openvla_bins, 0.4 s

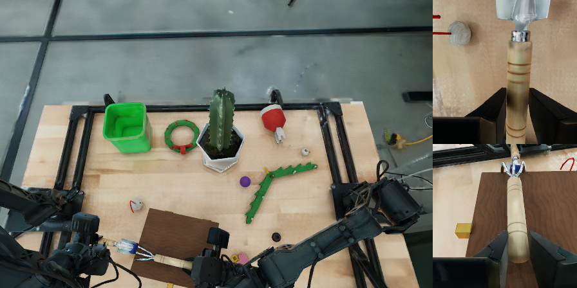R -69 300 637, -83 8 56, 21 -88 42, 17. L -322 265 700, 12 1 99, -17 99 1, 17. Camera 843, 1 -41 -91

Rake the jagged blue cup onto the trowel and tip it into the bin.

128 128 128 128 128 128 3 114 127 132 127 135 125 6
